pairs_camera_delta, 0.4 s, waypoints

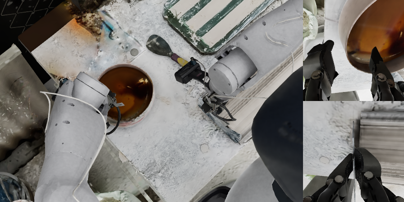R 166 21 1191, -11 38 92, 73 -60 33, 2. L -121 28 1151, 10 13 99, 52 -85 6, 48. Camera 1194, 0 -30 -96

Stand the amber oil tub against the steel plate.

R: position x=+3 y=+1 z=+5 rotation rx=+0.1 ry=+0.3 rz=+0.0 grip=-2 | L: position x=-2 y=+4 z=+13 rotation rx=+0.0 ry=+0.0 rz=-0.3 grip=-1
